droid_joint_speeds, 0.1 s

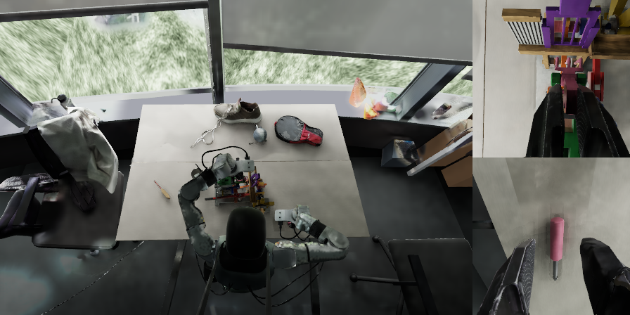R joints -38 -90 49 -42 12 51 56, 171 -223 43, 0 2 -100, 100 -4 0, 35. L joints -113 47 -84 15 -55 51 -58, 322 20 172, 5 -42 -90, -99 -12 0, 9. Camera -92 37 1154, 46 1 -89, 7 -100 2

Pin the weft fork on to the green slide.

[0.03, 0.12, 0.10, 0.03, -0.09, 0.04, -0.08, 0.57, 0.00, 0.00, 0.00, 0.00, 0.00, 0.00, 0.00, 1.00]
